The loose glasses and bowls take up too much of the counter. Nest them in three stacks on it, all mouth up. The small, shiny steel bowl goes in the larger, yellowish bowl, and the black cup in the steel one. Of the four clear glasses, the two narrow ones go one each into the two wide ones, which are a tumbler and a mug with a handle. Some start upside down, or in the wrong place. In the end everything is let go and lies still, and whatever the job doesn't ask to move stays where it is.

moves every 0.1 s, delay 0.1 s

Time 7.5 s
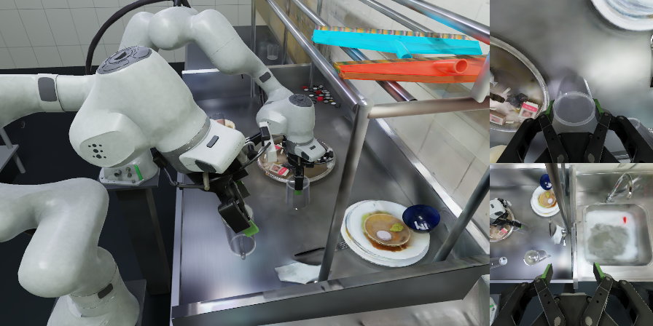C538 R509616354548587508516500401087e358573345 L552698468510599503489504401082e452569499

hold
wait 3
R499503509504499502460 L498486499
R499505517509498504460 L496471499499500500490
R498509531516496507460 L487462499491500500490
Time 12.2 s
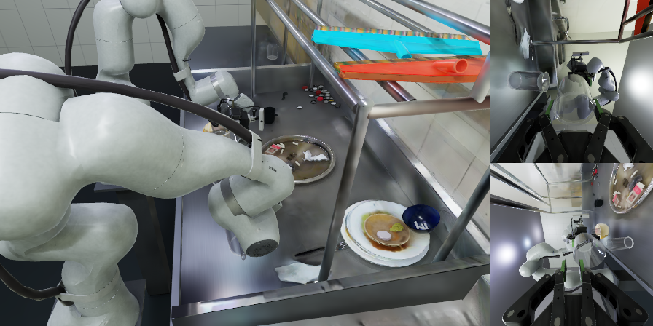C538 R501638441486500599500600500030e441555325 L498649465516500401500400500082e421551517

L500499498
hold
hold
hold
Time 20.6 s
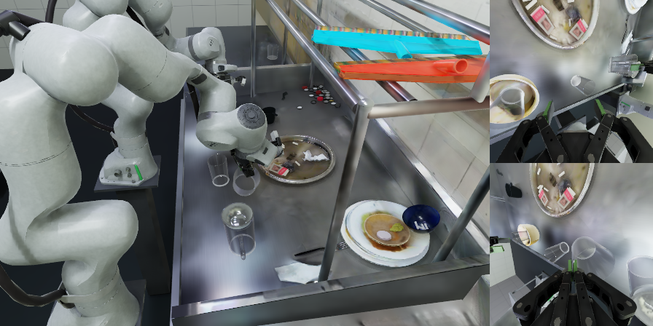C538 R502675466495586550531549419004e431550376 L480670539516587453510451413087e399546500

R517514512482498490496 L484515541518498503500
R517515514481498489496 L483516542519499503500
R518516513480498489496 L482516544520499503500
R517513512481498490496 L484515540518499503500
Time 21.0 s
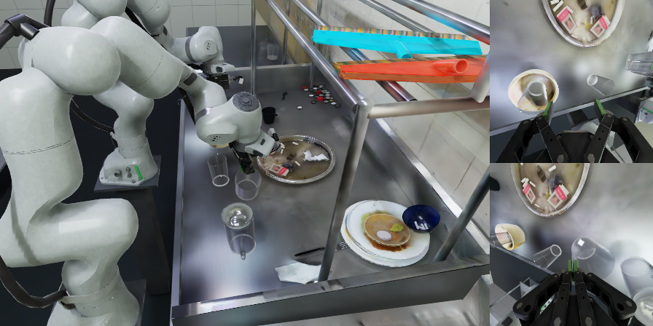C538 R503680469500594535535533412004e427554388 L477674551515594470512468406087e398546499

R517512511482498491496 L484514537516499503500
R518509510483498491496e487521536 L485512533515499503500
R518506507485498492496e489519530 L486511530514499503500
R517503506487498492496 L487510526512499503500
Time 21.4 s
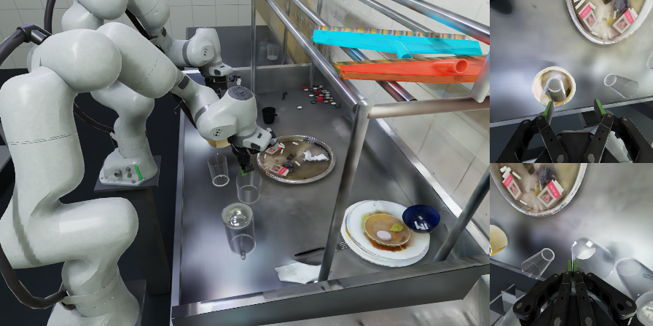C538 R504686472505598520537517409004e422559398 L474677561514598486514484402087e399546498

R515500505490498494496 L489509521509500502500
R514498504491498494496 L490508519508500502500
R513497504492498494496 L490508517507500502500
R512496503492498494496 L491508516506500502500
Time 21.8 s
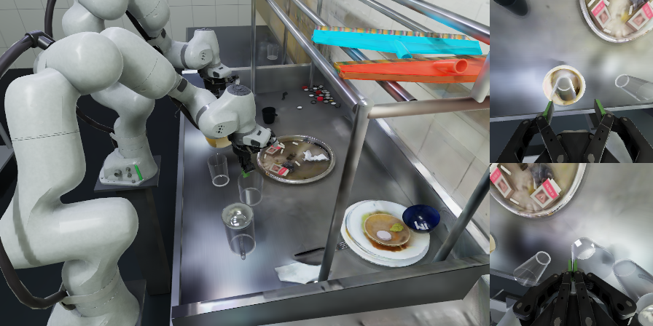C538 R505689473508599512538508408004e420563404 L472678567513599495515493401087e399546498

R512496503492498494496 L491508515506500503500
R512496503492499495496 L492508514505500503500
R512495503492499495496 L492508514505500502500
R512493502494499495496 L494508511503500502500
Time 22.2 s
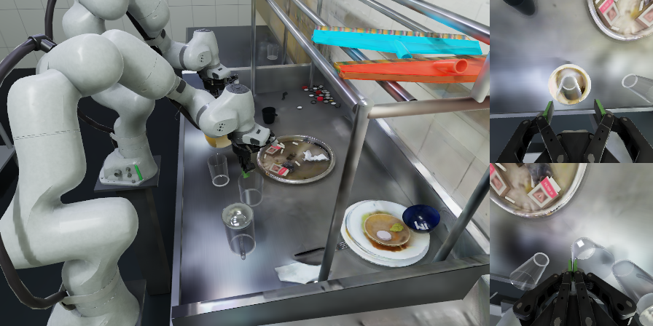C538 R505691474509599508539504408004e419565407 L471679570512599500515498401087e399546498

R512492500495498495496 L494508508502500502500
R512491499496498495496 L495508506
R511490498496499495496 L495507506
R511490499496499496496 L495507506
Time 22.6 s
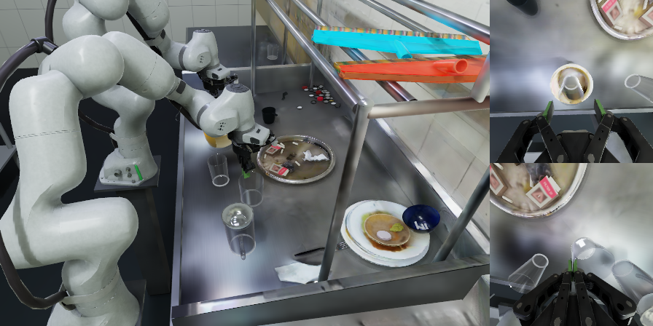C538 R506691475510599506539502408004e419567408 L471679570512599502515500401087e399546498

R509491499497499496496 L495507506
R507494499498499497496 L496507505
R504497499 L499506503
R501500498 L501505502
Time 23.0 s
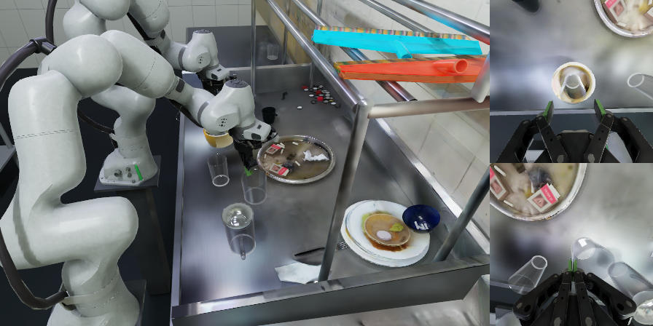C538 R508689475513599504540498408004e418567408 L469680572511599503515501401087e400546498

L502503501
L502501500
L502499501
L502497501
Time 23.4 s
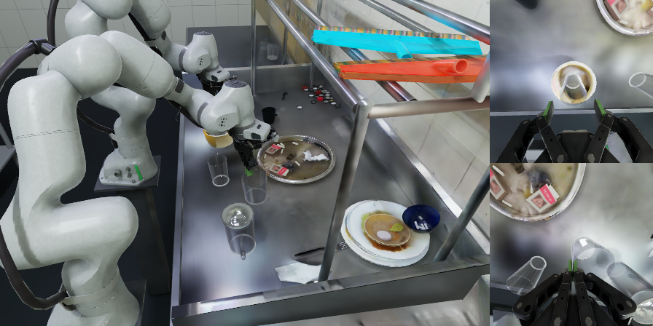C538 R508689475514599503540497408004e418567409 L469682572510599502515501401087e401546499

L502497501
L501498500
hold
hold
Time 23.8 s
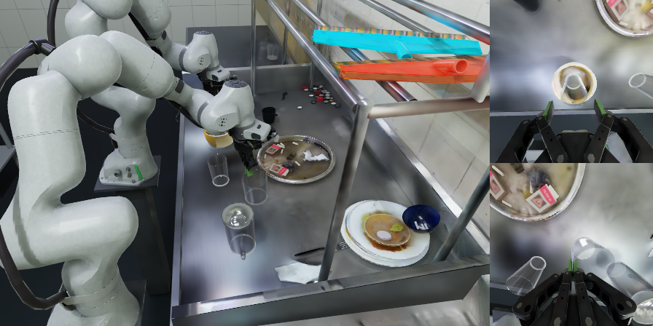C538 R509689475514599503540497408004e418567409 L470681572511599503515501401087e401546499

hold
R500501501498500500496
R500502501496501499496
R501506501494501498496
R503509502493501497496
R504515503494500497496
R505519502496500497496
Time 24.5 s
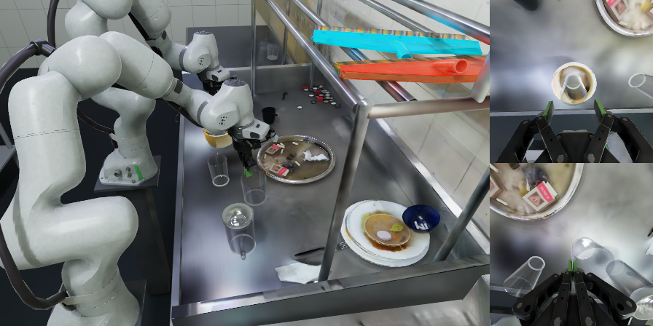C538 R508690474514599499539493408004e417568410 L470681572511599503515501401087e401546499

R506520502497500498496
R504516503
R504514505
R505513506
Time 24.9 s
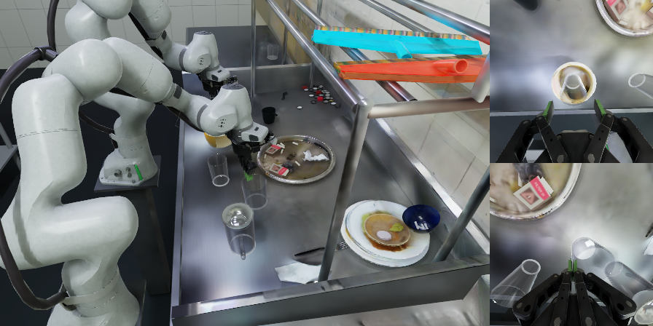C538 R508694474517598494539488409004e416572413 L469681572510599502515501401087e401546499

R505513506
R505514506
R505515506503501500496
R505513506503500500496
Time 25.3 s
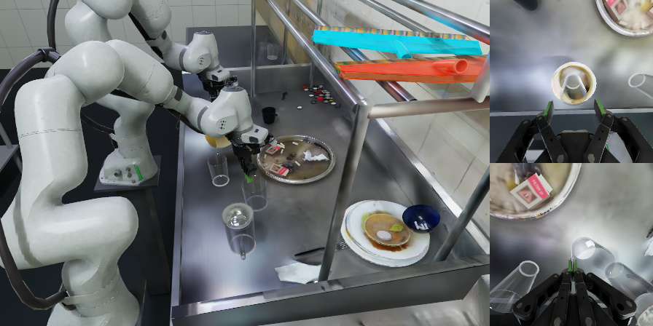C538 R509696473517598493539487409004e416573414 L470681572510599502515501401087e401546499

R504510506503501501496
R503508506503501501496
R503506507503501501496
R502506507504501501496
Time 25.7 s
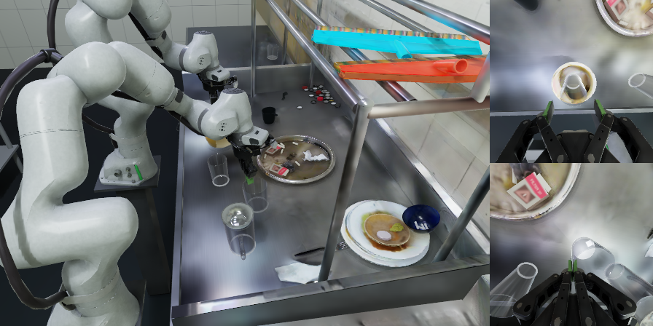C538 R509698473517598493539487409004e416574415 L469681572510599502515501401087e401546499

R502506507504501501496
R502506505
R502505503
R502503501
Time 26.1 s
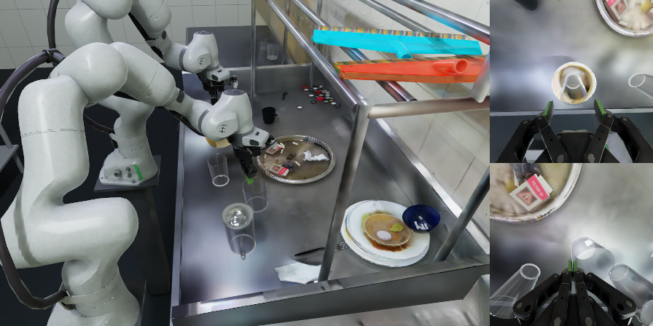C538 R509699475517599496537490408004e417574416 L469681572510599502515501401087e401546499

hold
hold
hold
hold
